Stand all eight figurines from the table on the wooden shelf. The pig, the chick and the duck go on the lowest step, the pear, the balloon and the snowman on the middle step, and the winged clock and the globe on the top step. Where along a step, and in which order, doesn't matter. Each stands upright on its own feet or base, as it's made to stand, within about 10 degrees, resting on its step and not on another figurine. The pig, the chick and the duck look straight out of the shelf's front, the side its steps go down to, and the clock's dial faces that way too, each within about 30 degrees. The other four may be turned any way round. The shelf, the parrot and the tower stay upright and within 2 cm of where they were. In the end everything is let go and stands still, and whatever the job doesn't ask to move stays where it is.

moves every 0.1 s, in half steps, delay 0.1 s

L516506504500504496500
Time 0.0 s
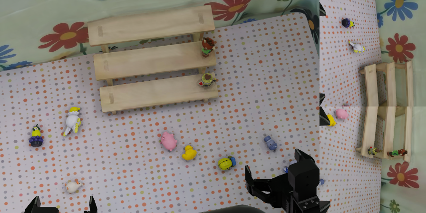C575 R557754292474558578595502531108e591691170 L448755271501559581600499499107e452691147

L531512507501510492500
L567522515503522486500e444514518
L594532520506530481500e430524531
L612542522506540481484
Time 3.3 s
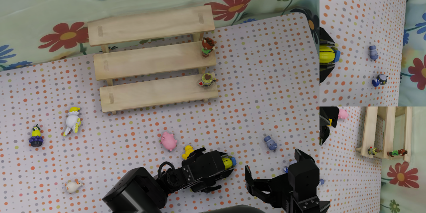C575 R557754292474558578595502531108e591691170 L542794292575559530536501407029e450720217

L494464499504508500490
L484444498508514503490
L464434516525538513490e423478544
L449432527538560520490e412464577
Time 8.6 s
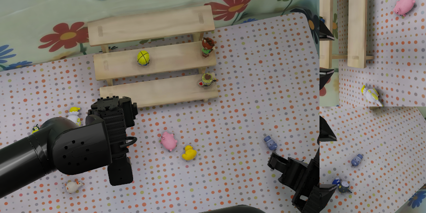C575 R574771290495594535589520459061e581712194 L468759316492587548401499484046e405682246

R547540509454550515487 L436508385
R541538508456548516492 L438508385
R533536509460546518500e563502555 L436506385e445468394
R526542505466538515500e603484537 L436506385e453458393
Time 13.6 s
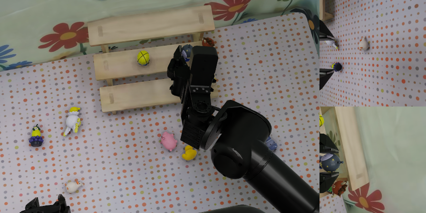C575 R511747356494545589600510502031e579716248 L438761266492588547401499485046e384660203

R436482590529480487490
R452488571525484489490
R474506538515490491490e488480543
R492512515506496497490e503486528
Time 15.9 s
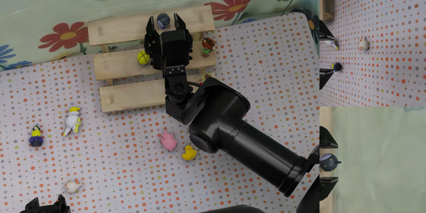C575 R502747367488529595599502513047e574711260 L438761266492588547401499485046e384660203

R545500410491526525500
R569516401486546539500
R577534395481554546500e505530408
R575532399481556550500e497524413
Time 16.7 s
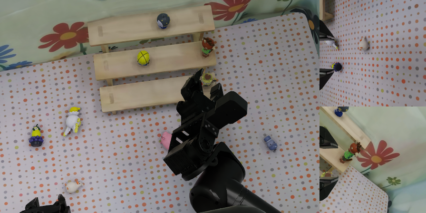C575 R530754330527555579564551442047e575719230 L438761266492588547401499485046e384660203

R580546428480566554495
R581548434480566554495e487500467
R580550442478566554495e498500484
R577548454481566552500
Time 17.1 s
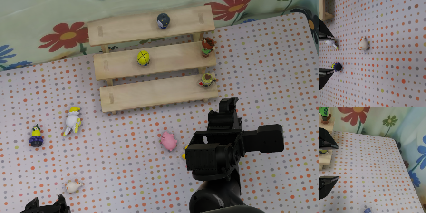C575 R546764317532578553506555416043e570720221 L438761266492588547401499485046e384660203

R577550456480568554500
R579552456480570556500e508500499
R579552460480570554500e521500508
R578550468483568552500
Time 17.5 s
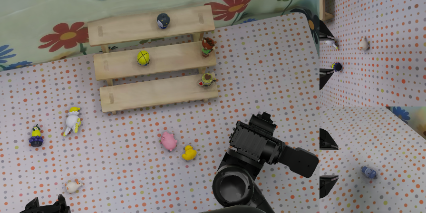C575 R560776307516595526446531422042e570720219 L438761266492588547401499485046e384660203

R567550475485562549500
R561554474486558543500
R538542484490534523500e521500512
R518526498497512506500e527500513
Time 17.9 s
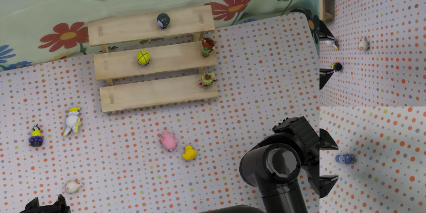C575 R571786302494599514416503447042e572720221 L438761266492588547401499485046e384660203

R504510504
hold
hold
hold
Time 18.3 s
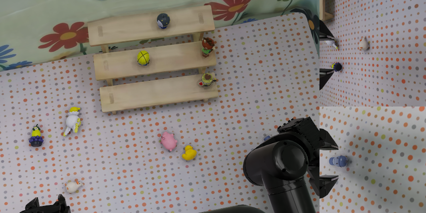C575 R571787303494599515416503447042e574720222 L438761266492588547401499485046e384660203

R502516504
R501530508
R499536508e506500517
R501538508e512500517
R504524504
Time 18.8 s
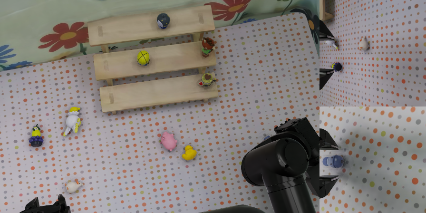C575 R571795304494599515415503447042e574720223 L438761266492588547401499485046e384660203

R500514504
R500506504498500500469
R500502502498502500469e523498512
R502500502500500498479e523498508
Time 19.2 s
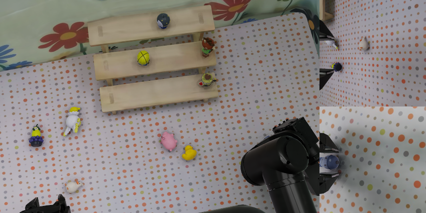C575 R570797304494599514415502448023e575720224 L438761266492588547401499485046e384660203

R502498502502498498488
R500492502500500500488
R500486500500500500488
R494456497502492496490
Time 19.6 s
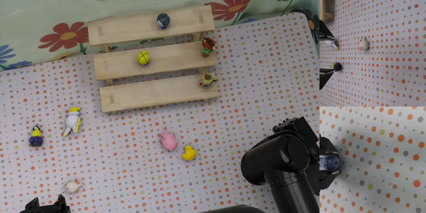C575 R571795304495599514415503447023e579719225 L438761266492588547401499485046e384660203

R487432491505486492490
R465420490514460479490
R445418490521436468490
R428426493526428462490
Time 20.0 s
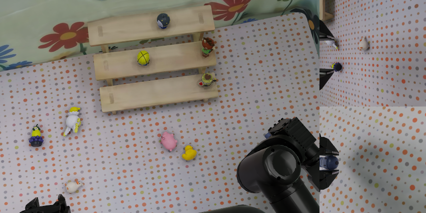C575 R565779303504597523433520428023e586718225 L438761266492588547401499485046e384660203

R430430501528428459490e519494494
R426438514531430455490e494502483
R428452519531436453490
R428466533529436451490
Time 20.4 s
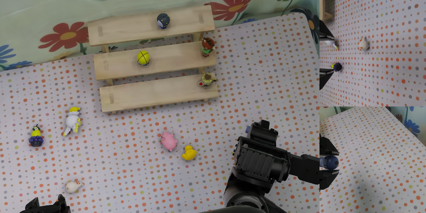C575 R551765307517584551486553416023e590717226 L438761266492588547401499485046e384660203

R428470551531436449490
R431476567534440447490e489502527
R430484573534442447490e485502531
R432494577530448447490
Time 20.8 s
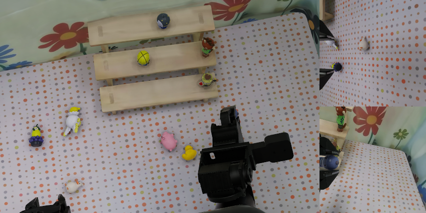C575 R535759322517559579551564442023e589717234 L438761266492588547401499485046e384660203

R435498586530448445490
R434498592530448443490
R436500590528450441490
R436500590526452440490
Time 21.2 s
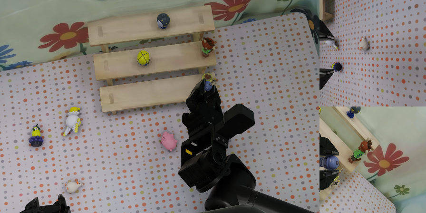C575 R522759337506538592586545476023e586715244 L438761266492588547401499485046e384660203

R436500590524452438490
R446504577520456442490e484480561
R453504566518458446490e486480553
R476512536509476469490
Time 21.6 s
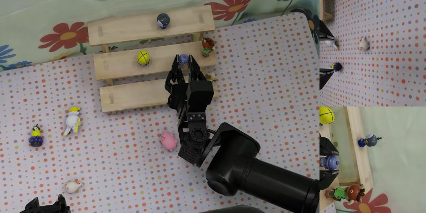C575 R510761352487525596599505512023e582712256 L438761266492588547401499485046e384660203

R496512516503494490490
R496512498
R496504498
hold
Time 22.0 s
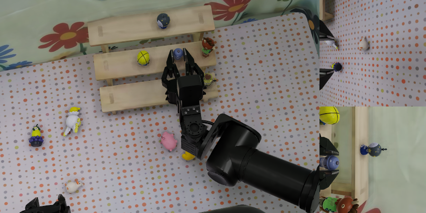C575 R510762354487524596599500514023e581711259 L438761266492588547401499485046e384660203

hold
hold
hold
hold
hold
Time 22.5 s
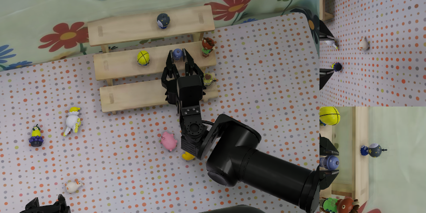C575 R509762354486524596599500514023e581711259 L438761266492588547401499485046e384660203

hold
R500504500
R500508500500498498490
R500510500
R500508500
R498504500502500500518
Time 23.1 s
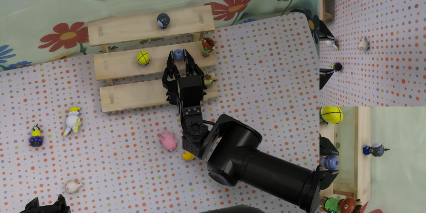C575 R510764354485524596599499515023e580711259 L438761266492588547401499485046e384660203

R498502498500500500518
R498502498500500500514
hold
hold
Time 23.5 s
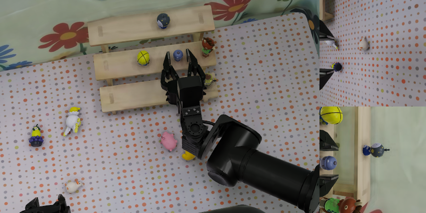C575 R510764355485524596599500515039e580711259 L438761266492588547401499485046e384660203

hold
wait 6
R501498494 L497494506501492492500
R503496490 L497490510501484486500
R512488465 L490484523505464472500
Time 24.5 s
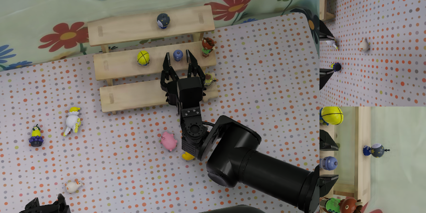C575 R510764353485524596599500515040e583711258 L438760267494588547402504479046e383659202

R522482444498500498500 L489484533506446458500
R550490421490498497500 L482486536501434456500
R578496410486498499500 L482488536497430455500
R594500405484500498500 L484488541494432457500
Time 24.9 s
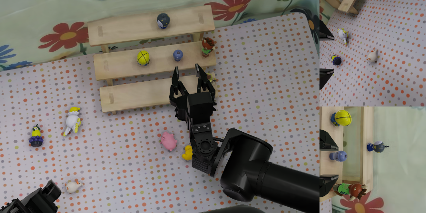C575 R520761340486528595599499515040e596709253 L435757274501589546429533438046e383658202

R591502401484500498500 L486490543490432459500
R590500403484498498500e597458440 L487494547488434463500
R593500401484498498500e593450439 L489496549485434466500
R596500403484500496500 L485502551481432470500
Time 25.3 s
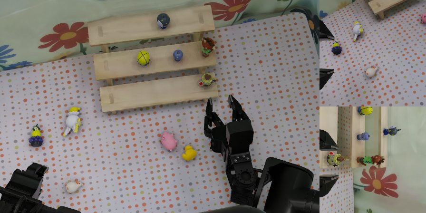C575 R538761320486539591599499516040e617699243 L432758280506593536481537409046e384660206

R596500405482500496500 L484506555479432472500
R594500403482500498500 L482514556474430475505
R595500401482500498500 L480520558472428479505e526566557
R588502407482500496500 L480530560471426487500e541584567
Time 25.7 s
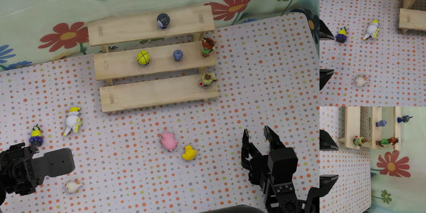C575 R558760301487549586599500516040e632685236 L429761290509598520536516408049e388670217

R581502412484500496500e543428476 L483542552467420489500
R557502436488500497500e528448481 L484544553468420495500
R539502458490500497500 L480544554470420503500
R516496486 L487542545475430505500
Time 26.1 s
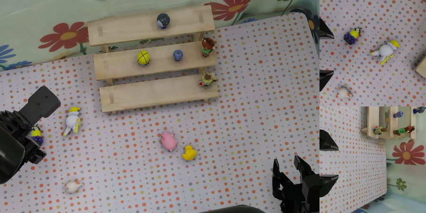C575 R571760287488557581599499516040e638674233 L424771299505600500581496442050e400684234

R506498497 L492536539481438508500
L476532542484436518500
L478538540484432522500
L483546530487432525500e591512574
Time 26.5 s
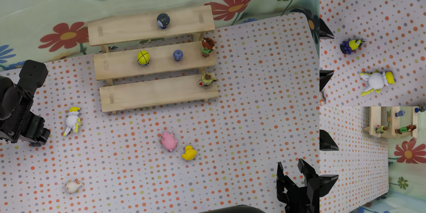C575 R571760287488557581599499516040e639673233 L421780307494599488599505489050e416688252

L492550519492436523500
L497540506495464512500
L506526497498488500500
L500510500
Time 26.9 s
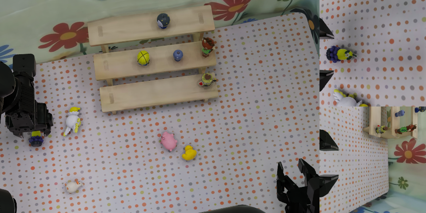C575 R571760287488557581599499516040e639673233 L420787309489598484599513511050e426689259

L500504498
hold
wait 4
L500518496
L499532494
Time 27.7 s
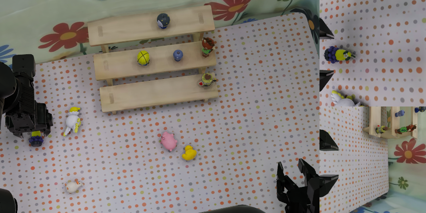C575 R571760287488557581599499516040e639672233 L420789309490598484599512511050e427689260

L497538492
L495538493
L497526494
L496512496e520490518
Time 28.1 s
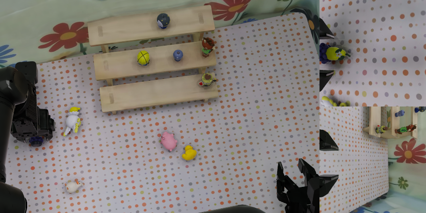C575 R571760287488557581599499516040e639672233 L420796307490598483599512511050e431689262

L496504502498500500472e514490516
L486500501498502504472e515492514
L504498502500498500480
L502498502500500500488
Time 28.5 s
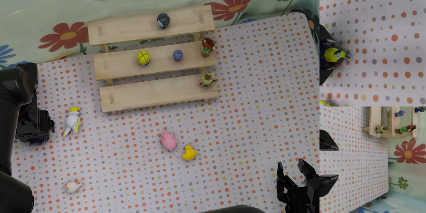C575 R571760287488557581599499516040e639672233 L419797307489598483599513510035e433688264

L502492500500500500488
L502486502500500500488
L507466509502500498490
L511446511504500498490
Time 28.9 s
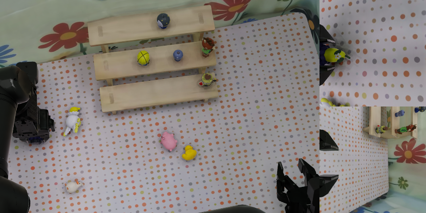C575 R571760287488557581599499516040e639672233 L420793307488598482599514510035e429690259

L527434529524502497490
L542430539539504496490
L554432540549508495490e434536397
L560428546555508496490e441520405
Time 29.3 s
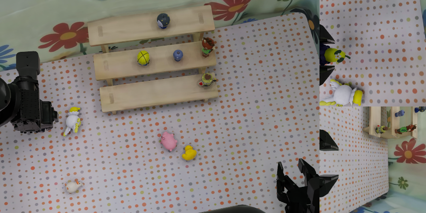C575 R571760287488557581599499516040e639672233 L427778316491599508599508511035e418696245

L562432543558512500490
L573438548562512498490
L577446550567512497490
L579458548567512495490
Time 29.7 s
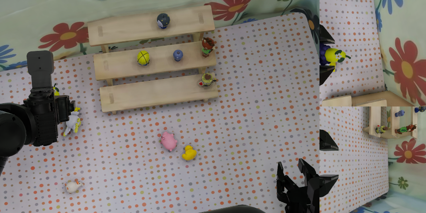C575 R571760287488557581599499516040e639672233 L441763330493581558600504506035e412701227

L580476542565512495490
L578490540563512496490
L575504536559510496490
L571512535555510496490
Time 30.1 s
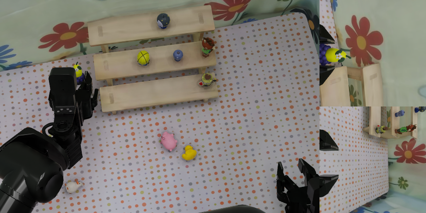C575 R571760287488557581599499516040e639672233 L454758340500548588600501500035e418708219

L561518532553508497490e591550499
L555518534553506497490e609546519
L540524524541504496490
L526524521532504499490
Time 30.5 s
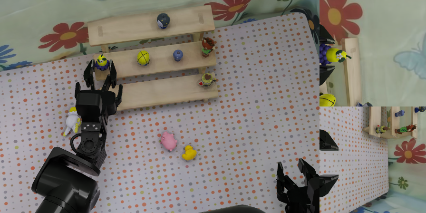C575 R571760287488557581599499516040e639672233 L467760347507512599600499493035e435715221

L509518515518500500490
L497522508
L494508503
L496500504
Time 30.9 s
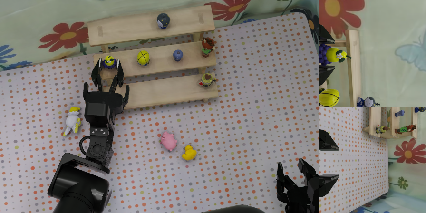C575 R571760287488557581599499516040e639672233 L468763348507504600600500493035e445717227

L498496504
L498496502
L498496502
L498496502
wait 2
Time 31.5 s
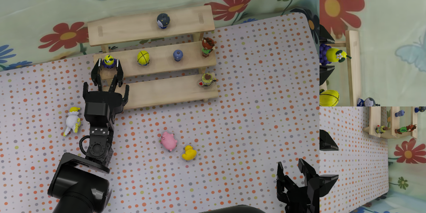C575 R571760287488557581599499516040e639672233 L468763349507504600600500493035e445717228

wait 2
L496506500
L494514497
L498514498500502498490
L500512500
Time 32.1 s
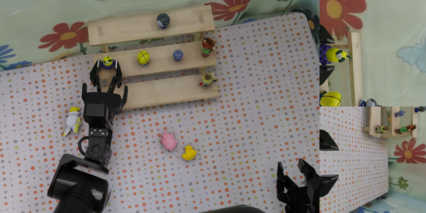C575 R571760287488557581599499516040e639672233 L468765348507504600600499493035e446716229

L500508502500500500518
L502504502500500500518
L502500500500500500514
L502500500500500500505e491496505
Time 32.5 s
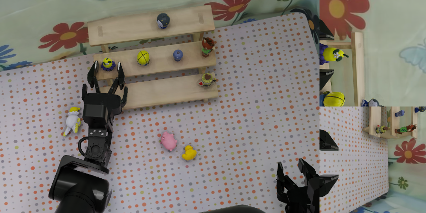C575 R571760287488557581599499516040e639672233 L467765349507503600600499493050e447716230

Le491496507
L504500500
hold
hold
